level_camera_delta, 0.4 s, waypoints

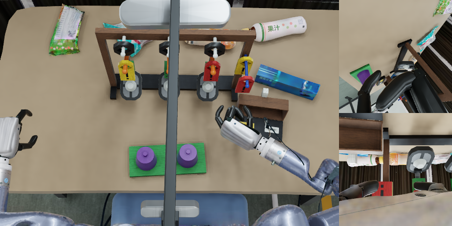R 184 1112 466, 1 47 88, -100 -1 1, 55, tips -13 85 139, -25 126 153, -27 73 96, -43 81 86, -57 79 69. L -384 1102 407, 64 59 49, -15 -54 83, 55, tips 24 79 132, 44 123 147, 37 72 86, 53 78 76, 67 77 62. Camera 1278, 0 93 38, 100 0 0

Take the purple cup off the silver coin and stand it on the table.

R451528460452499499511t499498502i500503500m500500500 L500500500500500500503t500501499i500500500m500500500
